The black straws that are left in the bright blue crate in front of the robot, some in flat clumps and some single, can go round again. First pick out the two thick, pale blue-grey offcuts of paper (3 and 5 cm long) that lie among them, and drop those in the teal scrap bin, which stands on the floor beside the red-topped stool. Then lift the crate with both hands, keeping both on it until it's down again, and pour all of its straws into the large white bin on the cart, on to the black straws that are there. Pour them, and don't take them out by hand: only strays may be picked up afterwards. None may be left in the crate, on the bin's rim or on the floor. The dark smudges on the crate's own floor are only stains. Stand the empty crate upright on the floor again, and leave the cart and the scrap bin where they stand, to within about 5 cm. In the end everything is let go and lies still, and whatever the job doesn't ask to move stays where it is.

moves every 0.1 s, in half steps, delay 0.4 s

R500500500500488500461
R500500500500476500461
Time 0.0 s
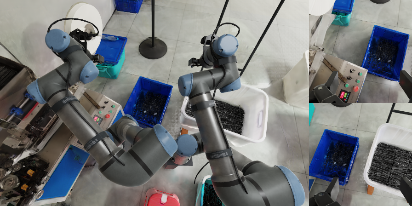C563 R561667392502589546600500495088 L420665396502588548600500497087

R500500500500480500461
R500500500500492500476
R499500502500500500491
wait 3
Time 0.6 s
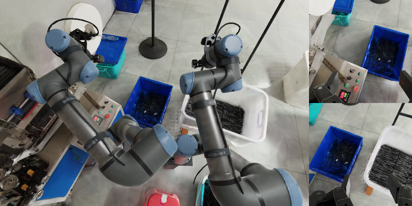C563 R561667392498589545600500505053 L420665396502588548600500497087

hold
R499500504
R495502513501496498500
R489504530499494497500
R483508549498488495500
R477512566496486494500
R472520581496482492500
R465528596495480490500
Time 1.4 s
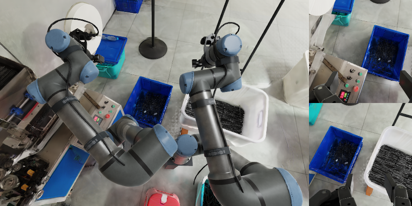C563 R560667394498589545600499507048 L420665396502588548600500497087

R457538610493476489500
R453550621494472487500
R448564632493470489500
R441580638494468487500
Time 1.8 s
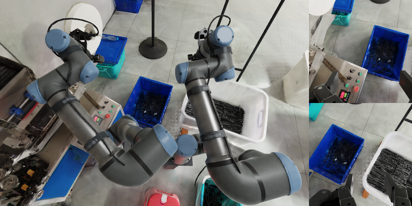C563 R556671408497590543598495517048 L420665396502588548600500497087

R433596644492466487500
R428616644493464485500
R426638646490462486500
R423658643490460486500
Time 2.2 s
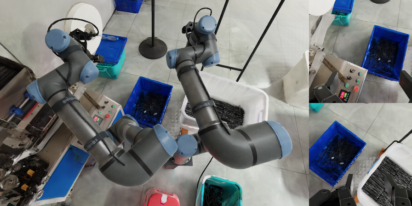C563 R547682431497592538593489535048 L420665396502588548600500497087

R418678637490458486500
R418698626490458486500
R418718613490458486500
R421736598490456486500
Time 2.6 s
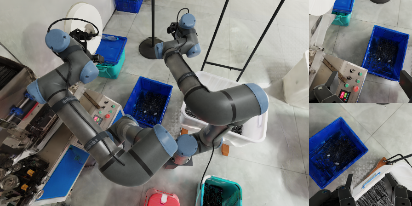C563 R534705458497595532581483556048 L420665396502588548600500497087

R422750579490454486500
R428764560489454488500
R433772540489456488500
R443780518491456488500
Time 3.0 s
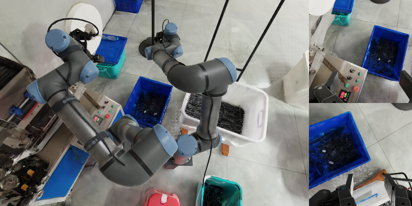C563 R521739477498596526564481575048 L420665396502588548600500497087

R451782496491456488500
R460782475491456490500
R468776457488458492500
R479768438488458492500
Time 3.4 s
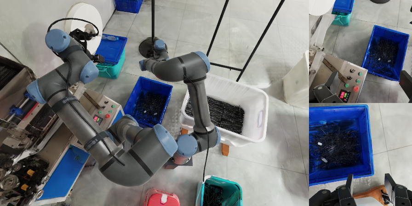C563 R507793488499598519535483592048 L420665396502588548600500497087

R489756422490460492500
R499742411492462493500
R506726403492466493500
R513708396492466493500
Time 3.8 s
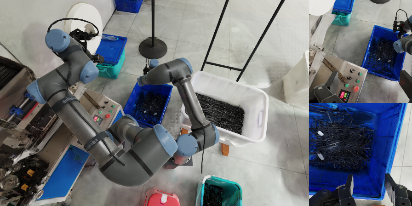C563 R501844482500599512508488599048 L420665396502588548600500497087

R518688394491468495500
R524666396493472495500
R526646401493476495500
R525624409495478496500
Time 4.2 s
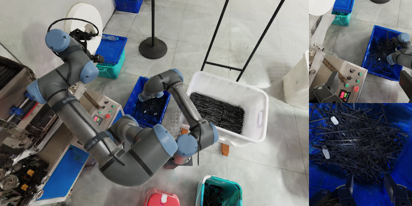C563 R502886464503600507485493599048 L420665396502588548600500497087

R524602419494480498500
R519578433496484499500
R515556450496490499500
R508534471498494499500
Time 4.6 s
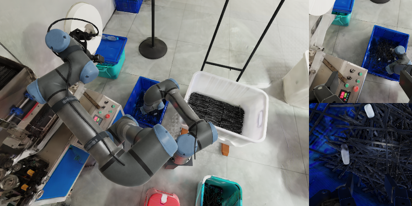C563 R507914446504600504469498595048 L420665396502588548600500497087

R504516489
R499504496
hold
hold
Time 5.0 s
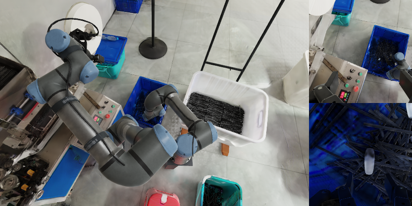C563 R510925437505600502462500593048 L420665396502588548600500497087

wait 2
R492518504499502502500
R479548512497506508500
R476560513496506511500
R487540508497504508500
R500512500
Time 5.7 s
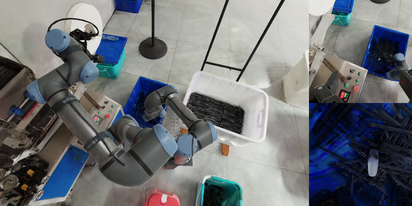C563 R510926436505600502462500592048 L420665396502588548600500497087

hold
hold
hold
hold
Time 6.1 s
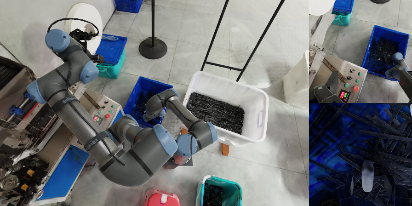C563 R506934438500600500464500593048 L420665396502588548600500497087

R499502502
R499504504
R499506504
R501508498
R501506496
R501506496
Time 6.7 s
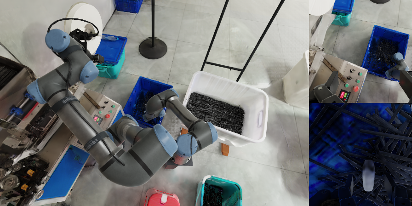C563 R506934438500600500464500593048 L420665396502588548600500497087

R501506496
R501508496
R501508496
R501506498
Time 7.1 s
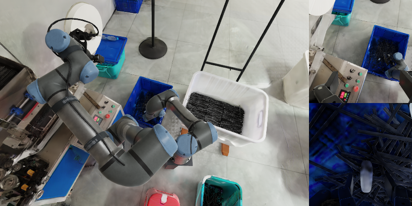C563 R506934439500600500464500593048 L420665396502588548600500497087

R501506498
R501506496
R501508496
R501508496
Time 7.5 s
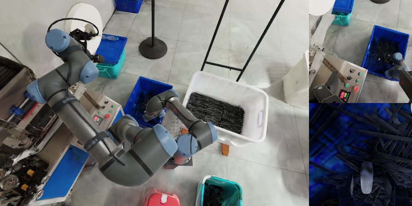C563 R506935439500600500464500593048 L420665396502588548600500497087

R501506498
R503506497
R503506497
R503508497
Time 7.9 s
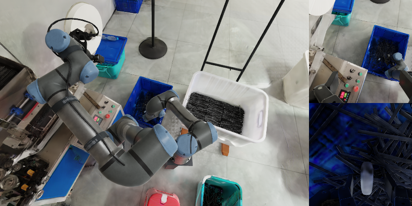C563 R506936439500600500464500593048 L420665396502588548600500497087

R501508496
R501506496
R503506497
R501508498
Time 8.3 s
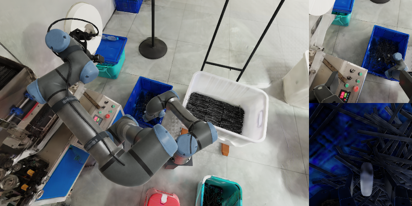C563 R506937439500600500464500593048 L420665396502588548600500497087

R501508498
R500500500
R500500500
R500498500
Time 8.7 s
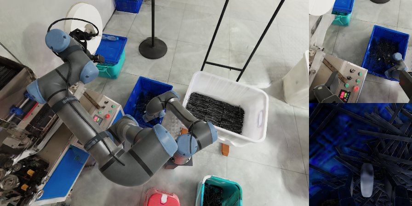C563 R506938439500600500464500593048 L420665396502588548600500497087

hold
hold
hold
R500498500500500500460
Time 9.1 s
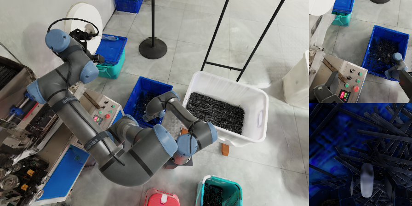C563 R506938439500600500464500593048 L420665396502588548600500497087

R500496500500500500460
R500498500500500500460
R499498502500500500468
R499500502502500501482
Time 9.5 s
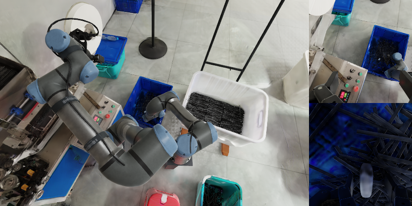C563 R506938439500600500464500593048 L420665396502588548600500497087

R500500500500500500486
R500500500500500500486
R501502496498500499486
hold
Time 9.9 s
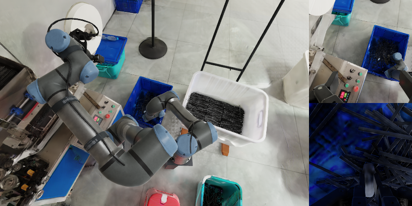C563 R506937439500600500464500593015 L420665396502588548600500497087

hold
R500478500500502500490
R500454500500504500490
R499412502502508501490
